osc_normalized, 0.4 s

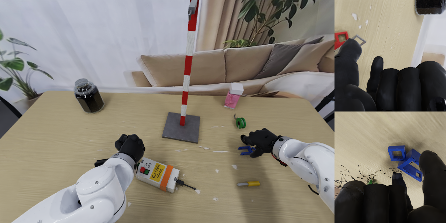R 487 -367 26, -1 26 -97, -100 -4 0, 41, tips 3 -122 207, 15 -166 198, -4 -128 129, 4 -129 100, 23 -132 101. L 423 146 114, 18 49 -86, 93 -36 -1, 31, tips -17 140 196, -5 173 188, -21 139 96, -6 135 87, 10 128 81. Camera 161 -12 621, 68 1 -74, 0 -100 -1

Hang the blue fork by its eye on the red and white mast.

[0.004, -0.013, -0.027, 0.000, 0.000, 0.000, 0.09, 0.000, 0.000, 0.000, 0.000, 0.000, 0.000, 0.000, 0.000, 0.000, 0.000, 0.000, 0.000, 0.000, 0.000, 0.000, 0.000, 0.000, 0.000, 0.000, 0.000, 0.000, 0.27, -0.006, -0.005, 0.003, 0.000, 0.000, 0.000, 0.000, 0.000, 0.000, 0.000, 0.000, 0.000, 0.000, 0.000, 0.000]
